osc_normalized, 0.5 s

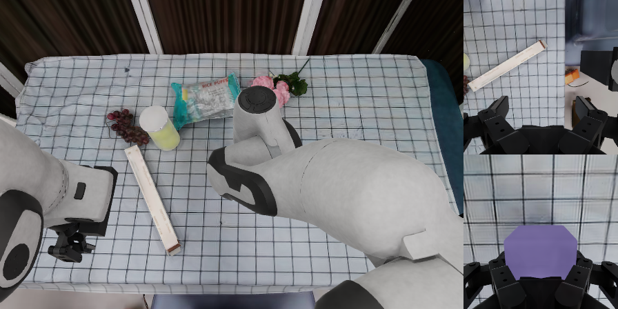R 553 -38 62, 1 1 -100, 3 -100 -1, 65. L 335 238 321, 0 1 -100, -100 2 0, 85. Camera 226 -17 881, 40 3 -92, 4 -100 -2

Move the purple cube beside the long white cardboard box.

[0.001, -0.002, 0.000, 0.000, 0.000, 0.000, 0.40, 0.000, 0.000, 0.000, 0.000, 0.000, 0.000, -1.00]
